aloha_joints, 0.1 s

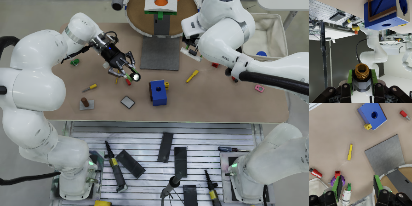R joints 48 -23 -9 -122 -4 110 -112, 385 -122 301, 12 12 -98, 44 88 17, 60. L joints -9 1 1 -127 -53 80 -40, 334 134 187, -61 -70 -37, 75 -66 2, 33. Camera -245 18 1165, 42 2 -91, 2 -100 -1
[-0.152, 0.019, 0.015, -2.223, -0.928, 1.402, -0.703, 0.38, 0.846, -0.403, -0.163, -2.125, -0.071, 1.918, -1.949, 0.68]

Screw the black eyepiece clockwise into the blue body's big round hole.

[-0.153, 0.047, 0.014, -2.200, -0.985, 1.367, -0.721, 0.00, 0.865, -0.390, -0.154, -2.115, -0.055, 1.951, -1.974, 0.69]
